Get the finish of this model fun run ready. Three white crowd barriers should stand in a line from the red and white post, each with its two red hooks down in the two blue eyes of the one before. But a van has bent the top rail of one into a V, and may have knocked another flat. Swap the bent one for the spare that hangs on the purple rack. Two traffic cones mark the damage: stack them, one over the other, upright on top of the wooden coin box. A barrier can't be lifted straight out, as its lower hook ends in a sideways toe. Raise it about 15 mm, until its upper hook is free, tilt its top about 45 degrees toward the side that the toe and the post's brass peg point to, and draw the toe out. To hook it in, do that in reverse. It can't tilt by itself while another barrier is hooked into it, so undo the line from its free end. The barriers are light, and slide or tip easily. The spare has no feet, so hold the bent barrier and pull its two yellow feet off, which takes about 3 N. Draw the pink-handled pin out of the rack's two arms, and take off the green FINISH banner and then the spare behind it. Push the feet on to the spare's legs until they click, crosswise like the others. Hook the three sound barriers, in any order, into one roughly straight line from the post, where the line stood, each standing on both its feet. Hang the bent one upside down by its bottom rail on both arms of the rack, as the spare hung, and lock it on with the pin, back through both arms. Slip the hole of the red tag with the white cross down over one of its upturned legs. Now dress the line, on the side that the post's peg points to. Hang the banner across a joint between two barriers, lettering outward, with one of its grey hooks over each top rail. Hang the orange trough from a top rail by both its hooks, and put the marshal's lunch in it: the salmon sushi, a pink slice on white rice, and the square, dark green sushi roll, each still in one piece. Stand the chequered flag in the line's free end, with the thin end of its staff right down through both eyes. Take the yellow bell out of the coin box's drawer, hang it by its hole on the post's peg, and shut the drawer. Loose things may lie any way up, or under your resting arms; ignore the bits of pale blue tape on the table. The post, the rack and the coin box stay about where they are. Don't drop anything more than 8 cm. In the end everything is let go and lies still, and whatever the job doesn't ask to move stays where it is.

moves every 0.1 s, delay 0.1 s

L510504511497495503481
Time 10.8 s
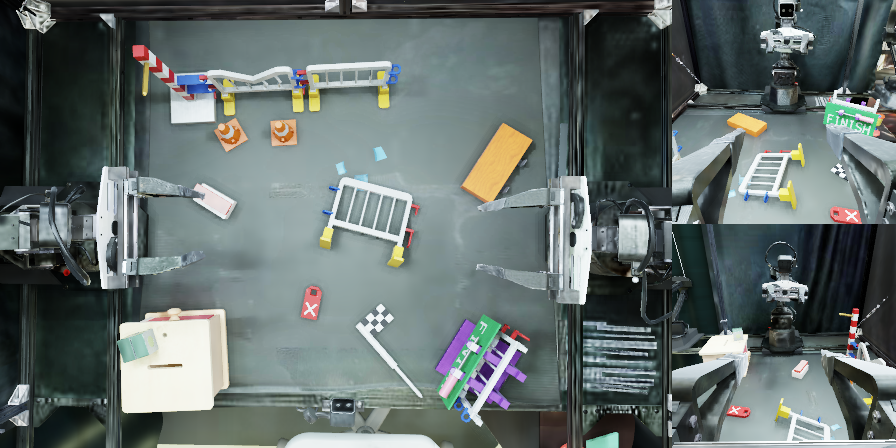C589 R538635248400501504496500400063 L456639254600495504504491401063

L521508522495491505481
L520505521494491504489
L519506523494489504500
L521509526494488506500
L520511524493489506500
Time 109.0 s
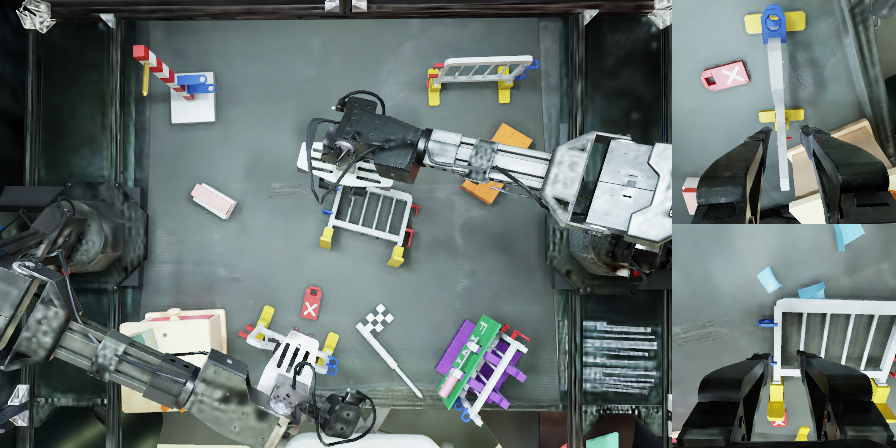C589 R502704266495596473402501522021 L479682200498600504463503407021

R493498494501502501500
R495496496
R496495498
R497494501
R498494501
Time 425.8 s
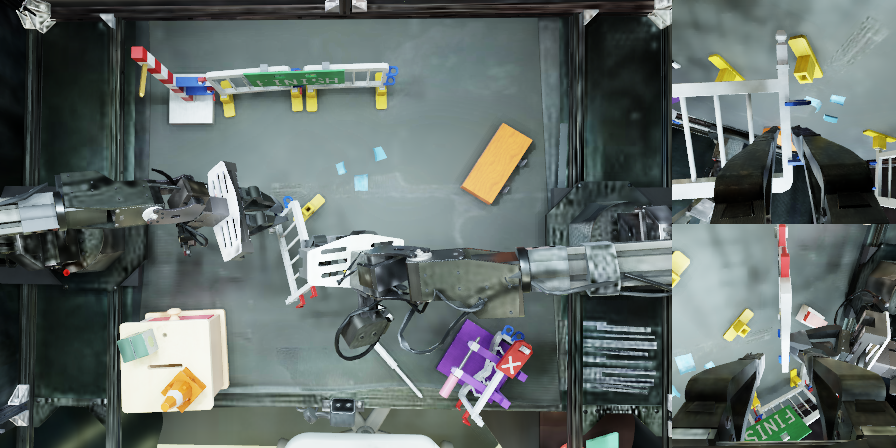C589 R486670242443581515582556509033 L475686253563577492472531591008

L499512497498500504493
L499512497498500504493
L500512497499500504493
L499512497498500504493
L499512497498500504493
L499512497498500504493
L499512496499501504493
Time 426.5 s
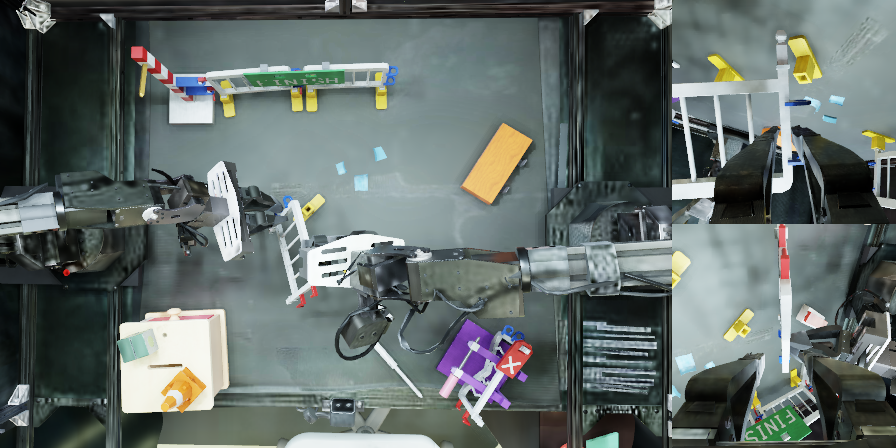C589 R486670242443581515582556509033 L475686253563578493472532591008

L499512496499501504493
L499512496498501504493
L500511496498500503493
L500511496498500503493
L499512497498500504493
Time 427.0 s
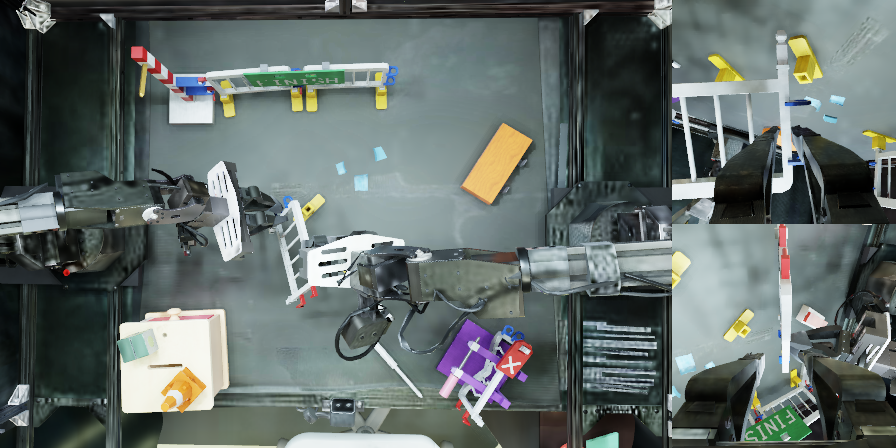C589 R486670242443581515582556509033 L475686253563577493472532591007

L498513497499501504493
L499513496499501504493
R494505504502500498500 L499513497499501504493
R488509507503501496500 L499512496499501504493
R487509506502501496500 L499513496498501504493
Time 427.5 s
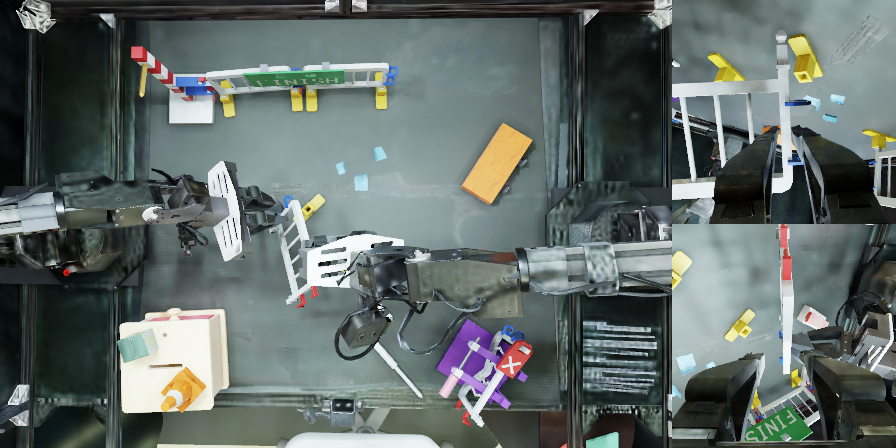C589 R485671242445582516583555509033 L475686253563577493472531591007

R488508506 L499513496498500504493
R489508506 L498512497498500504493
R490508506 L498513497499500504493
R491506505 L498513497498500504493
R492504506 L498513497498500504493
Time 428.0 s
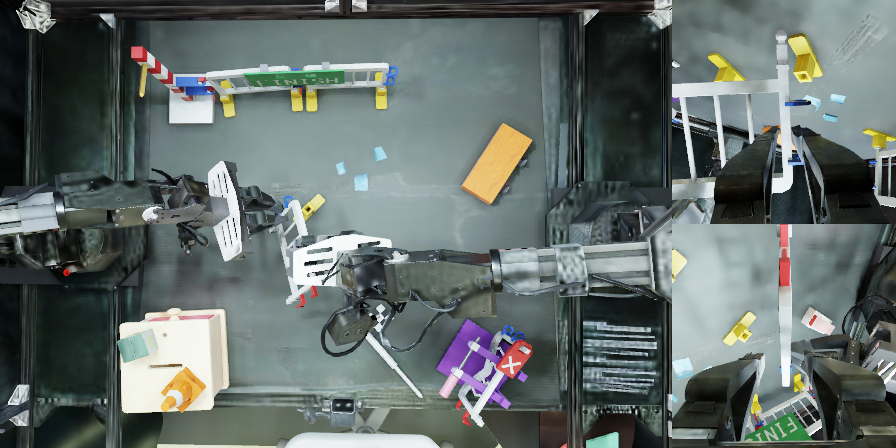C589 R482675243447583517585552509033 L475686253563577493472531591007

R491504507 L498513496498501505493
R492504507 L498513496498500505493
R493502507 L499512497499500504493
R495500506 L500512497498500504493
R497500505501500500467 L500511496498501503493
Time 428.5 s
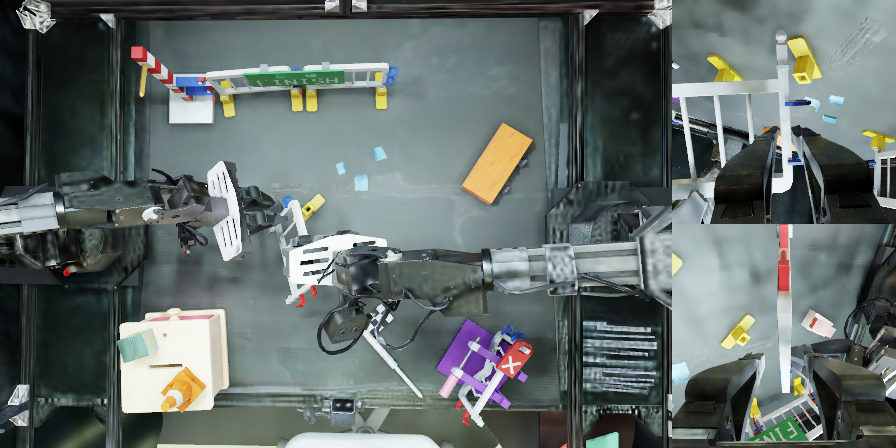C589 R481677243447583516585552510033 L475687253563578493472531591007

R498502504501500500467 L499512497498501504493
R498502505501500500482 L499512497498500504493
R498502504501500500493 L499512497499500504493
R498502504501500500493 L499512497499500504493
R499502504501500500493 L499512497498500504493
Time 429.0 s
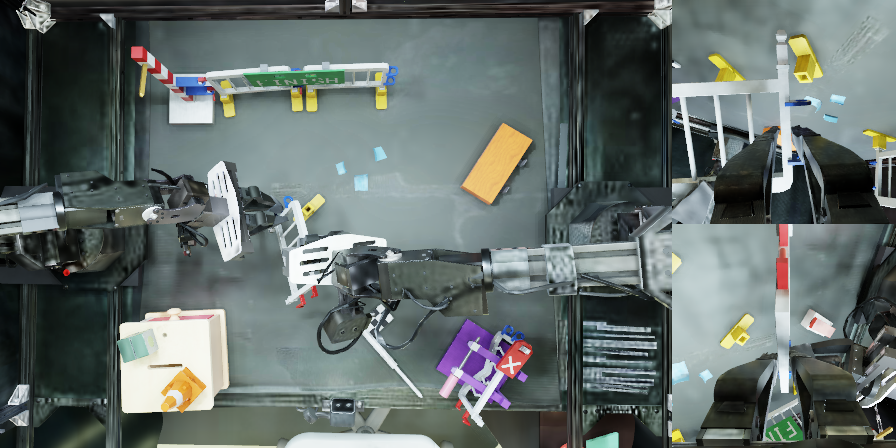C589 R481677243447583517585552510008 L475686253563577493472531591008

R499502504 L499512497498500504493
R499502504 L499513497498500504493
R499502504 L499513496498500504493
R499502504 L499513497498500504493
R499502504 L500512496498500504493
R499501504 L499513497498500504493
R499502504 L500512496498500504493
R499502504 L499512496498500504493
R499501504 L500512496498500504493
R499502504 L499513497498500504493
R499502504 L499513497498500504493
R499502504 L499513497498500504493
R499502504 L500512496498500504493
R499502504 L499513497498500504493
R499502504 L500512496498500504493
R499502504 L500511497498500503493
R499502504 L500512496498501504493
R499502504 L499513496498500504493
R499502504 L499512496498500504493
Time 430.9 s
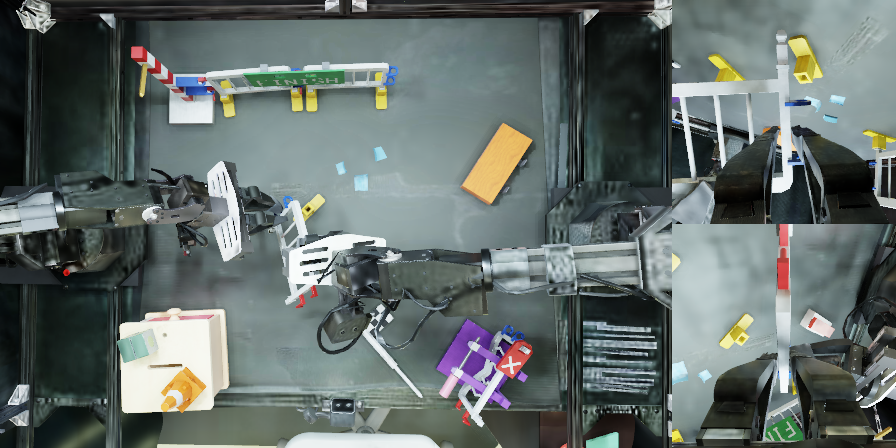C589 R481677243447583517585552510008 L475686253563577492472531591007

R499502504 L500512497499500504493
R499502504 L499512498499500504493
R499502504 L499513497498500504493
R499501504 L500512497498500504493
R499501504 L499513496498500504514
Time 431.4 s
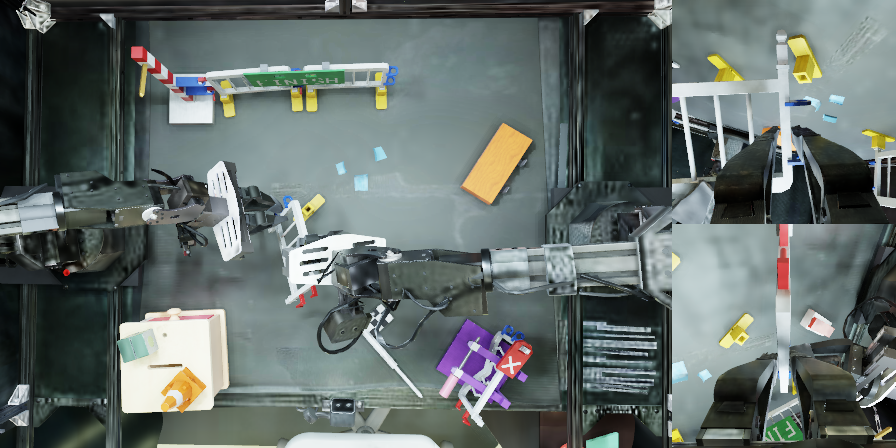C589 R481677243447583517585552510008 L475686253563577493472531591007

R499501504 L500512496498501504513
R499501504 L500512497498501504510
R499501503 L500512496498501504500
R499500503 L499512498499500504500
L500512498499500504500
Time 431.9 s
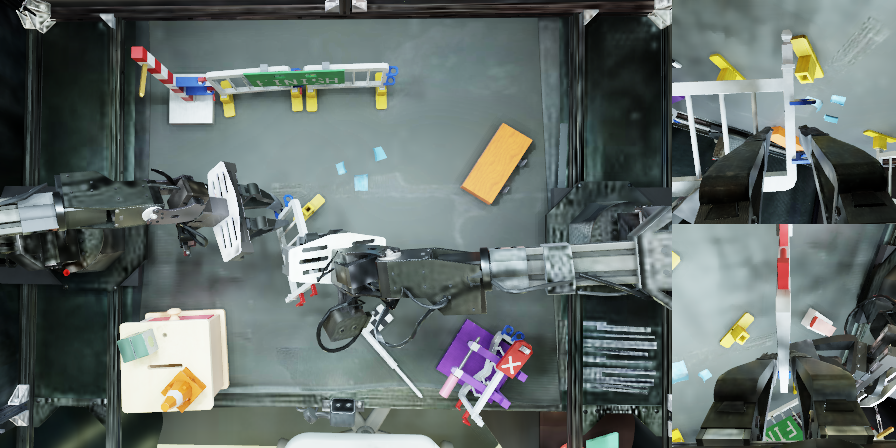C589 R481678243447583517585552510008 L475686252563577492472532591019

L490501499499500504500
L480489499498500504500
R500496499503497498493 L482482491500505503500
R501493499506494497493 L488481482502509502500
R501489497507492497493 L494480475502512501500
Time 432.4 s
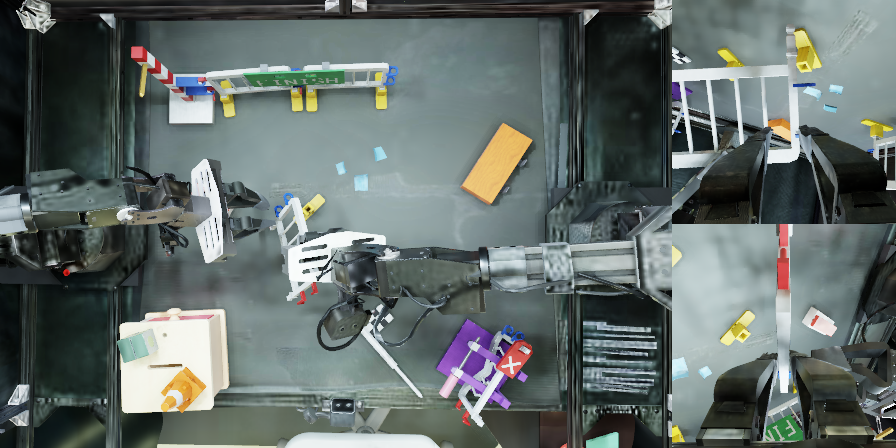C589 R481678244448583518585550513008 L470679252563577492475531592019

R501491496505495498493 L499488480501509501500
R502487495505494498493 L499488478502510501500
R504483494507491497493 L498485473503513501500
R504480494508491497493 L498484470503514501500
R506480495509490497493 L496483470504514501500
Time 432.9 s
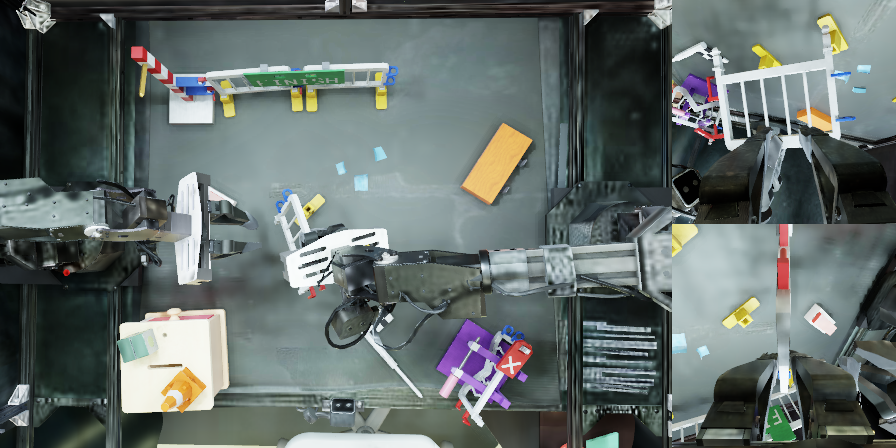C589 R483675245452585522587543526008 L467669243564575485491526596019

R507481495510489496493 L494482471505515500500
R506485495508491497493 L496488477503511501500
R506487496508491496493 L500498487501506502500
R507489496510489495493 L503504494500503503500
R510496497512487493493 L503509497500501504500
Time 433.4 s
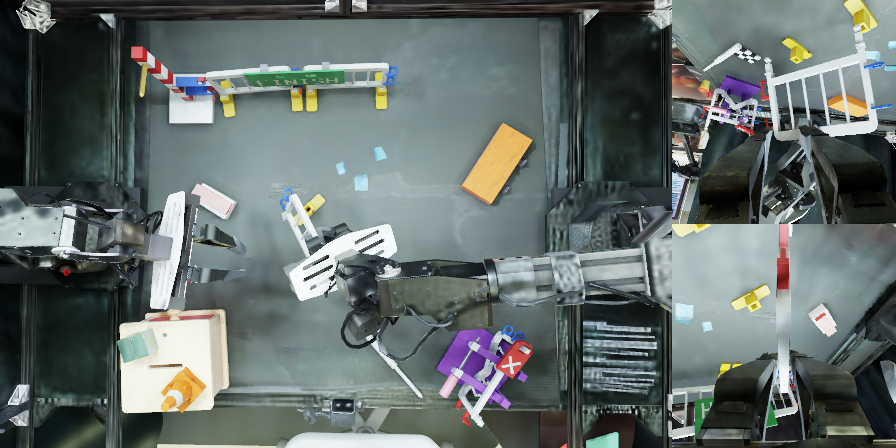C589 R486673246456585528584529545008 L463661235564574480506521598019

R511503498511488492493 L502512497500501505500
R510506497509491492493 L502513498500501505500
R511508498509490492493 L502513497499501505500
R511511498510489491493 L502513496499501505500
R509510498508492493493 L502512496499501505500
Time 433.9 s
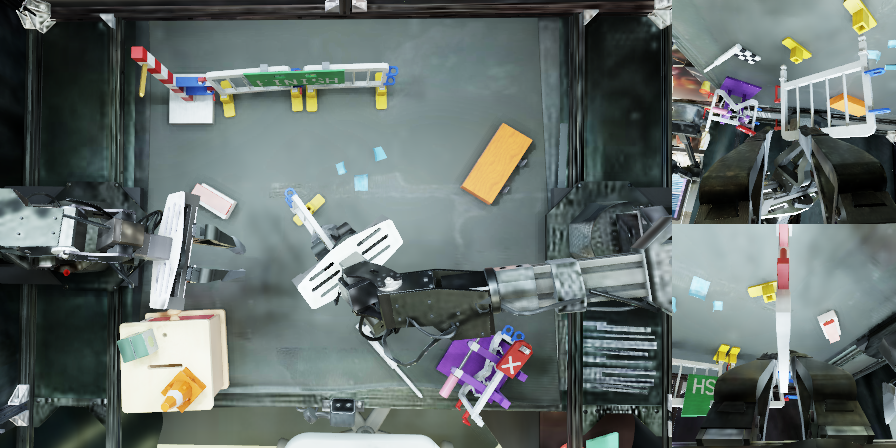C589 R489674246460585533579514560008 L463661235564574480506521598019

R509510497507493494493 L502513497499500506500
R508510497507492493493 L502513497499500505500
R509511498508491492493 L503512497499501505500
R507509498506494494493 L503512497499501505500
R506507497503496496493 L502512497499501505500
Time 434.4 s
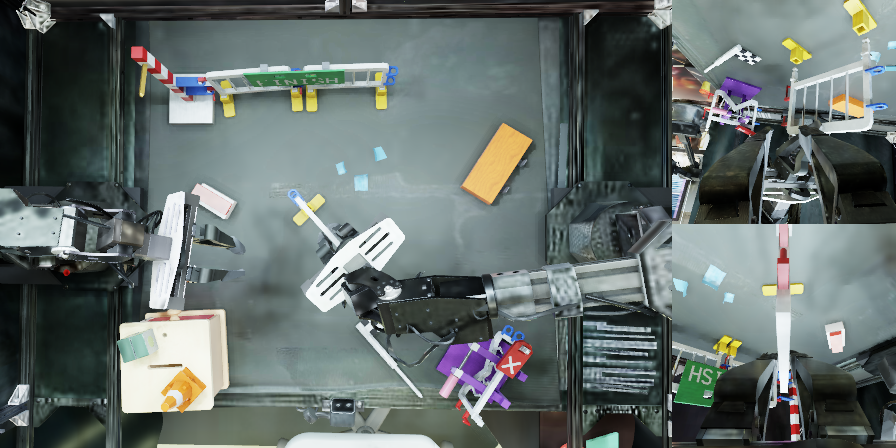C589 R492677247463585538573502568008 L463662235564574480506521598019

R503503497501498499493 L503512498500501505500
R502500498 L503512498500500505500
R502500498 L503512497500501505500
R503500498 L503511497499501505500
R503500498 L503511497499501505500
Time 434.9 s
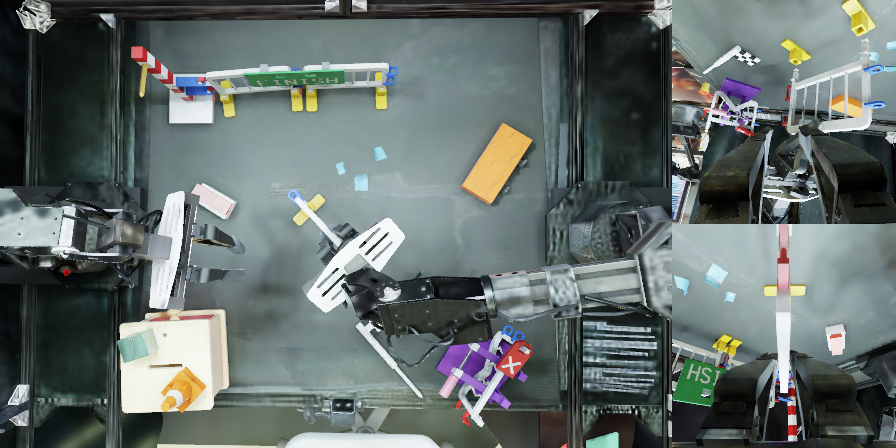C589 R492677247463585538572500569008 L463662235564575480506521598019

R503500498 L503511497499501504500
R503500498 L504511498500500504500
R503501499 L504511497500500504500
R502500499 L503512497499501505500
R502500499 L503512496499501505500
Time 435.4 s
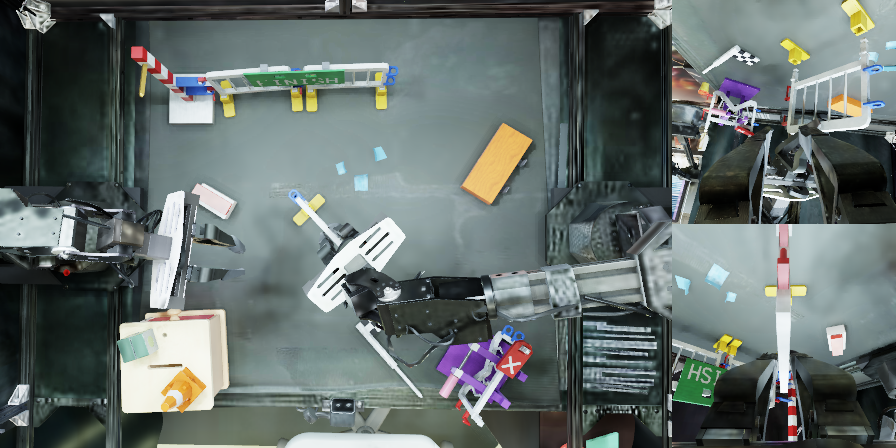C589 R492677247463585538572500570008 L463662235564575480506521598019

R502499498 L503512497499501505500
R502500498 L503512497499501505500
R502500498 L503512497499501505500
R502500498 L503512497499500505500
R501500498 L503511498500500505500
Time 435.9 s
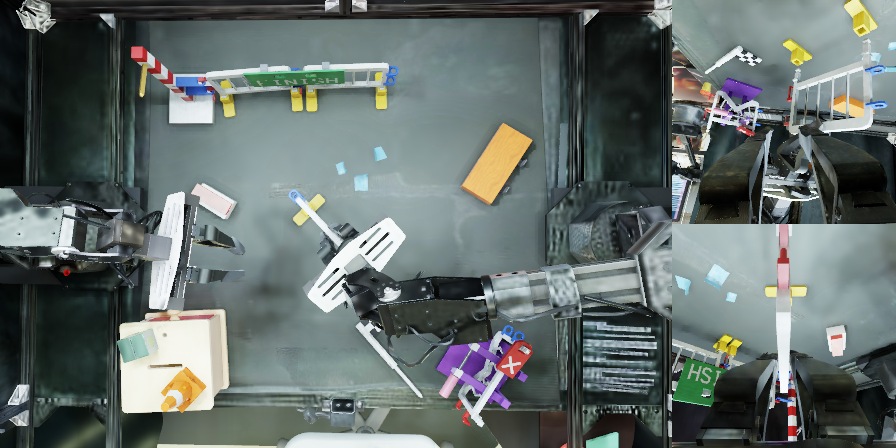C589 R493677247463585538572500570008 L463662235563575480506521598019

R501500498 L504511497500501504500
L504511497499501504500
L503511496499501504500
L503512497499501505500
L503512497499501505500
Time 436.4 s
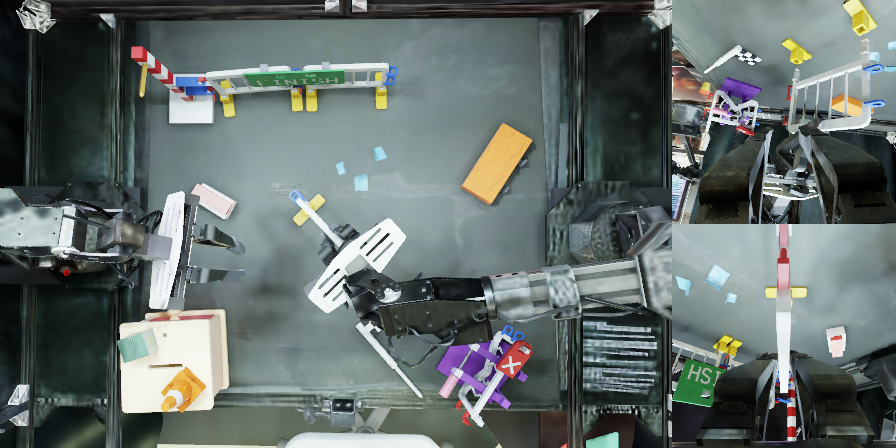C589 R493678247463585538571499570008 L463662235564574480506521598019

L503512497499500505500
L503512498500500505500
L503512497500501505500
L503511497499501504500
L503511496499501504500
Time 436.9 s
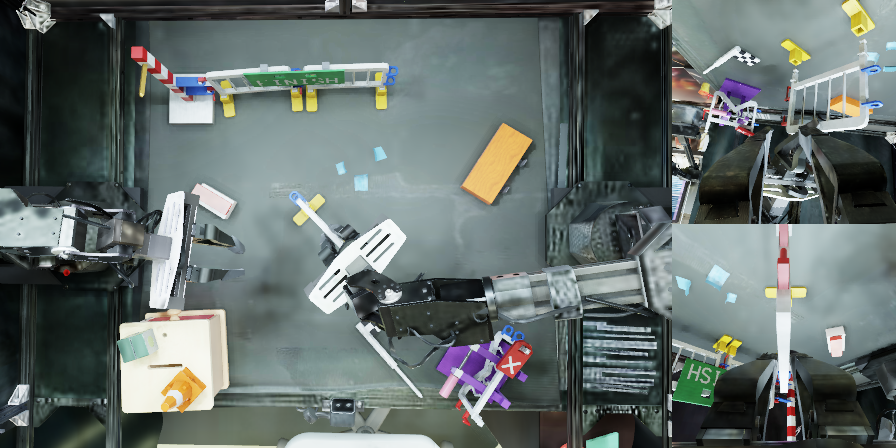C589 R493678247463585538571499570008 L463662235564575480506521598019

L503512497499501505500
L503512497499501505500
L503512497499501505500
L503512498500500505500
L503512498500500505500
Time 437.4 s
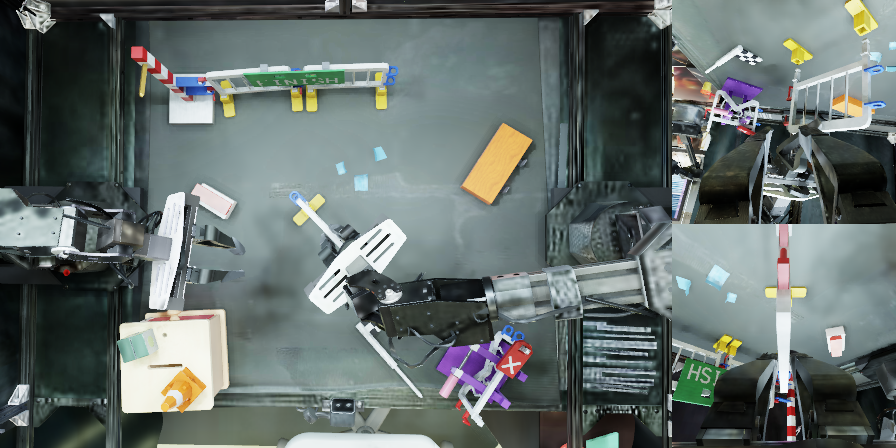C589 R493677247463585538571499570008 L463662235564574480507521598019

L503512497499500505500
L503511496499501505500
L503511496499501505500
R502506499 L503511497499501504500
R503510498501500499493 L504510497499501504500
R503511497500499498493 L503511497499501505500
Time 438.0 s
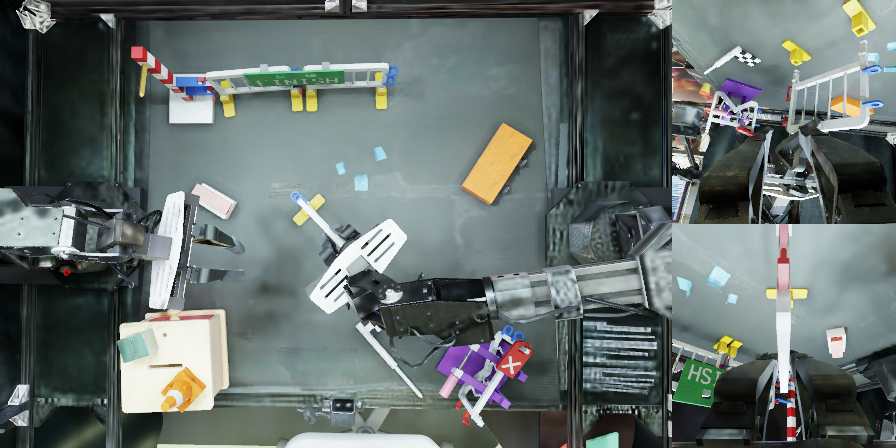C589 R493678247463585538571499570008 L463662235563575480506521598019

R502509497 L503512497499500505500
R501509499 L504511497499500505500
R501511498 L504511497499500504500
R500511497 L504511497499501504500
R500509498 L503511497499501505500
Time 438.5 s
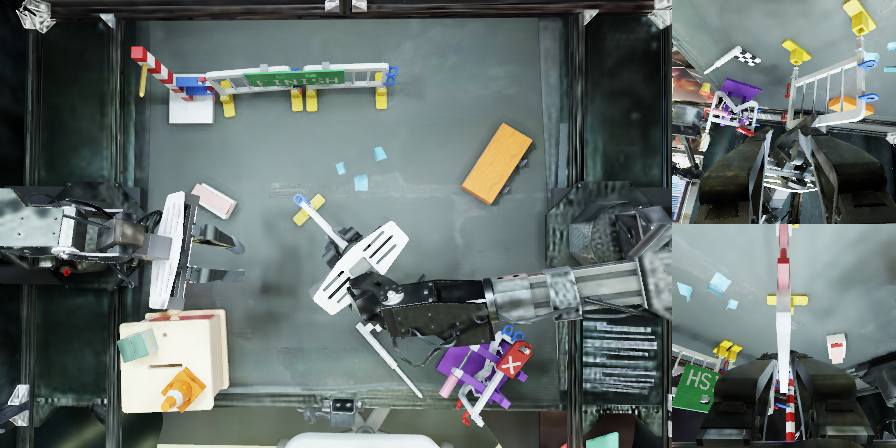C589 R494681246464585538571498571008 L463662235564575480506521598019

R500507499 L503512497499501505500
R499504500 L503512498499500505500
R497501501500501500493 L504511498500500504500
R497500501 L504511498500500504500
R497500501 L503512497499500505500
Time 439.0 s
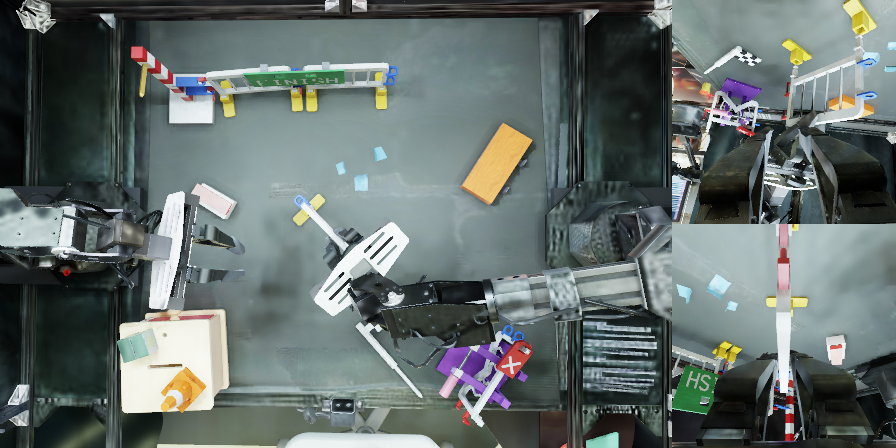C589 R495681246464585538570498571008 L463662235564575480506521598019

R496500501 L503512496499501505500
R496500500 L503511496499501505500
R496500500 L503511497499501505500
R496500500 L503512497499501505500
R496500501 L503511496499501505500
R496500501 L504511497499501504500
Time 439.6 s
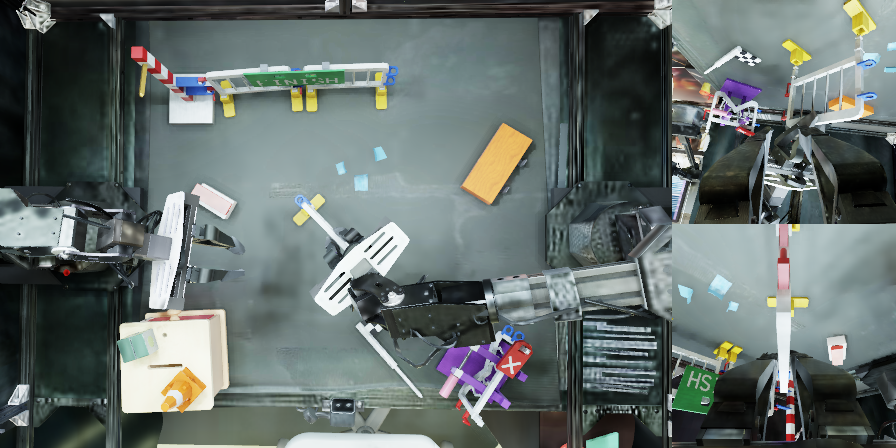C589 R495681246464585538571498571008 L463662235563575480506521598019

R496500501 L503512497499501504500
R495500500 L504511497499500504500
R496500501 L503512498500500505500
R495500501 L503512498500500505500
R496500501 L503512497499500505500
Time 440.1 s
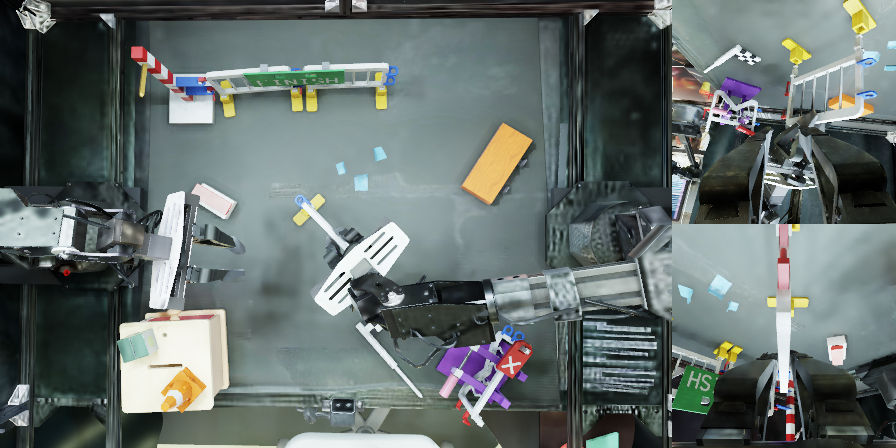C589 R495681246464585538571498571008 L463662235564574480506521598019

R496500500 L503512497499501505500
R496500501 L503512497499501505500
R496500500 L503512497499501505500
R496500501 L503512496499501505500
R496500500 L503511497499501505500
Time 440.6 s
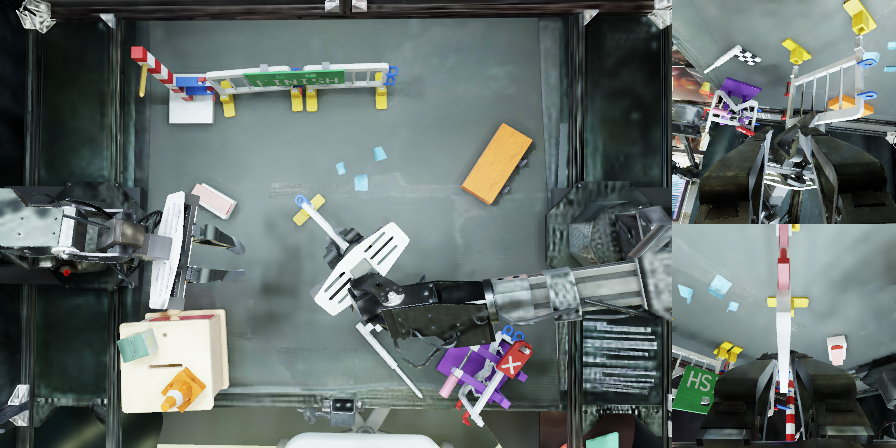C589 R495681246464585538571498571008 L463662235564574480506521598019

R496500501 L503512497499501505500
R497500500 L503512497500501505500
L503512498500500505500
L503511498500500504500
R500501502 L504511498499500504500
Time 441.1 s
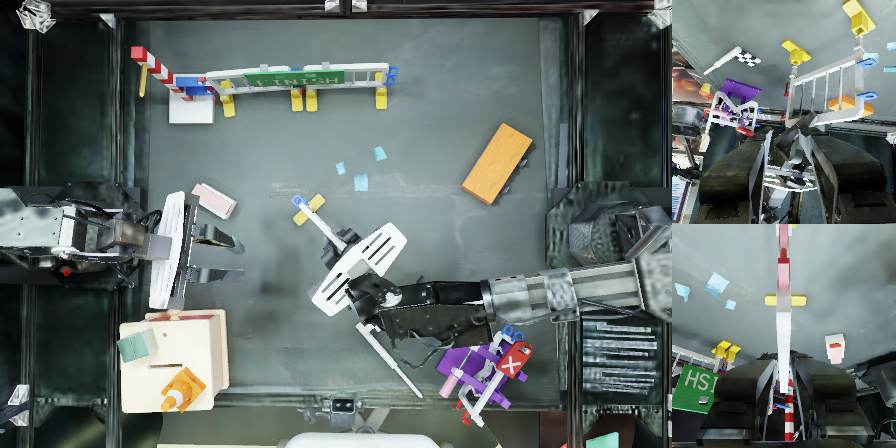C589 R494681246464585538571498571008 L463662235563575480506521598019

L503511496499501504500
L503512496499501505500
L503512496499501505500
L503512497499501505500
R501502502 L503512497499501505500
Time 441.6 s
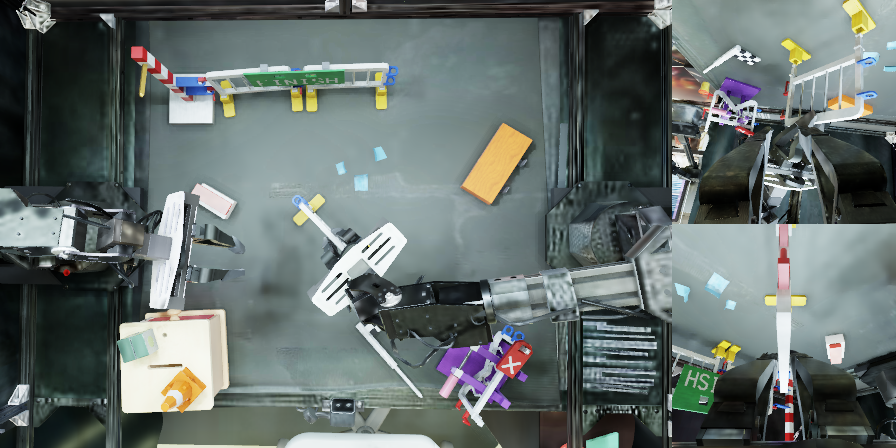C589 R494681246464585538571498571008 L463662235564574480506521598019

R502504503 L503512497499501505500
R502503503 L503512497500501505500
R503503502 L503512498500500505500
R502502501 L503512498500501505500
R501500501500500500493 L503512497499501505500
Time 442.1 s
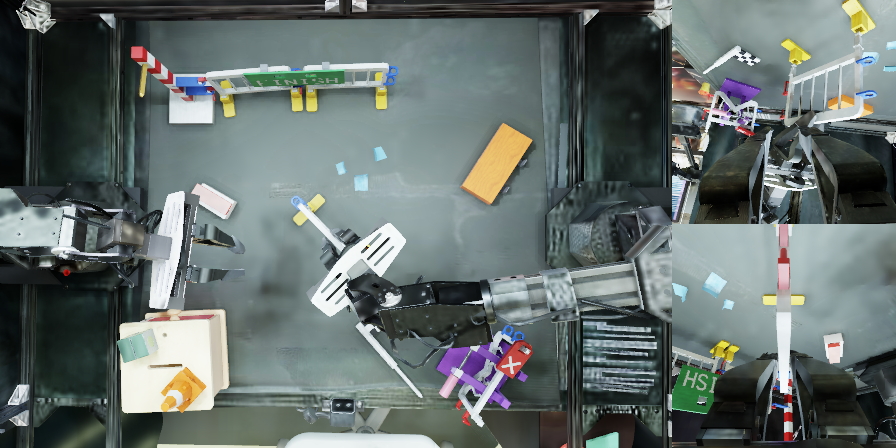C589 R493681245463585538570499571008 L463662235564575480506521598019

L503511496499501505500
L503511497499501505500
L503511497499501504500
L504511497499500504500
L504511498500500504500
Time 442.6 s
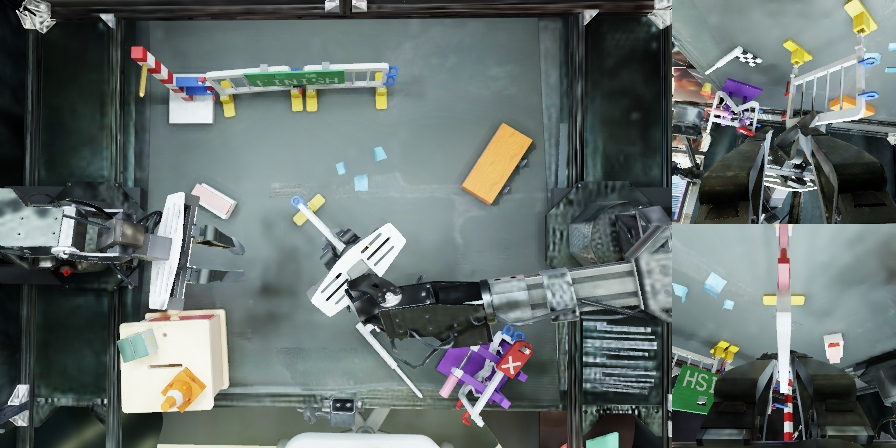C589 R493681245463585538570499571008 L463662235563575480507521598019

L503511497500501505500
L503512497499500505500
L503512497499501505500
L503512497499501505500
L503512496499501505500
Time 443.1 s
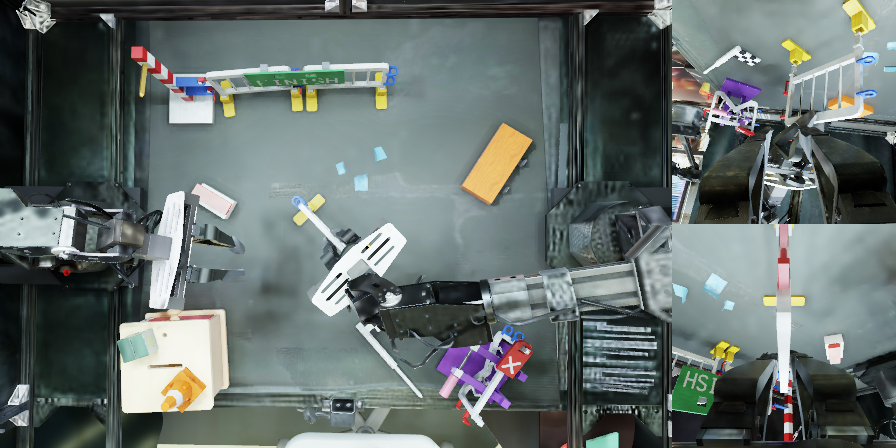C589 R493681245463585538570499571008 L463662235564575480506521598019

L503512497499500505500
L503511497499501504500
R499498502 L503512497499501505500
R497497503500501501493 L503512497500501505500
R498497502 L503512498500500505500
R497497501 L504511498500500504500
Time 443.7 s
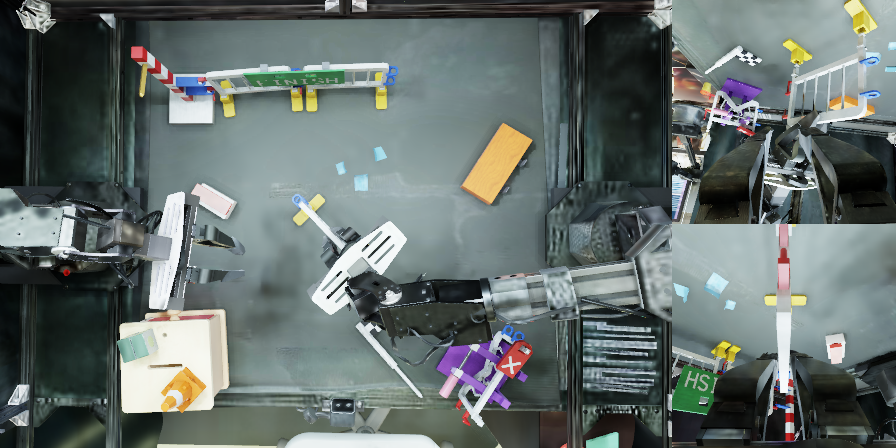C589 R494681246463585538571499571008 L463662235563575480506521598019

R498498499 L504511497499500504500
R500500498500500500493 L503511497499501505500
L503512496499501505500
L503512496499501505500
R499499498 L503511496499501504500
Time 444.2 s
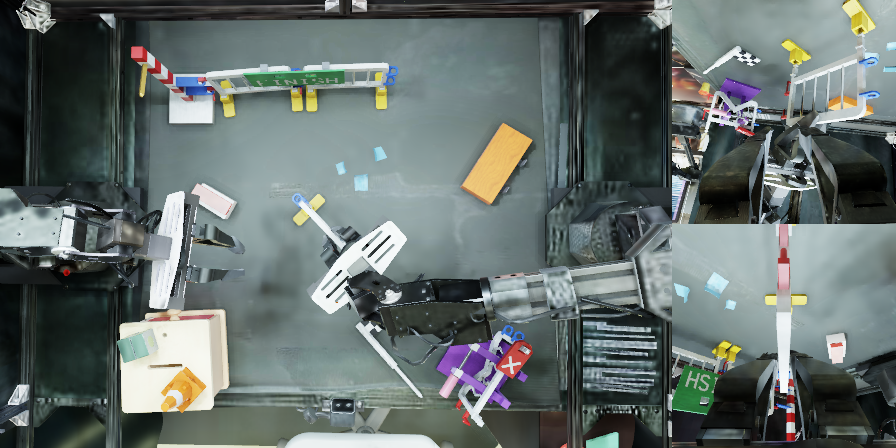C589 R494681246463585538571499570008 L463662235564575480506521598019

R499499498 L503511497499501504500
R499499498 L503512497499501505500
R499499499 L503512497499501505500
R499499499 L503512498500500505500
R499499498 L503512498500500505500
R499500498 L503511497499501504500
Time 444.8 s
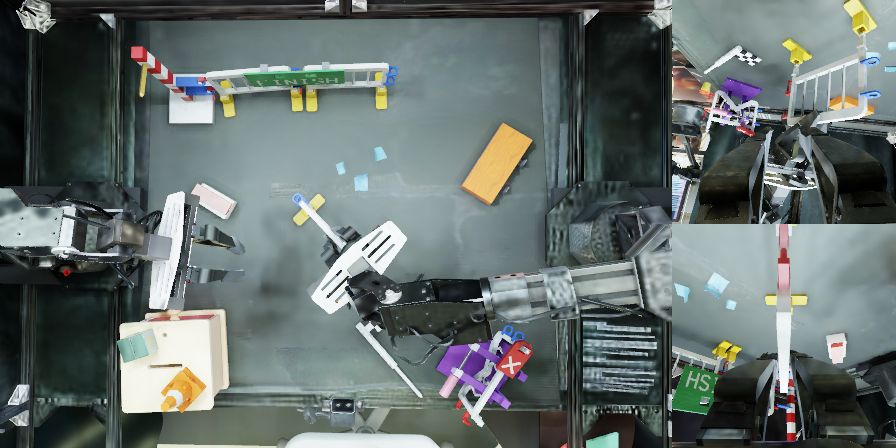C589 R494681246463585538571499570008 L463662235564575480506521598019

R499499498 L503511496499501505500
L503512496499501505500
R499499498 L503512497499501505500
R499499499 L503511497499500505500
L503511497499500504500
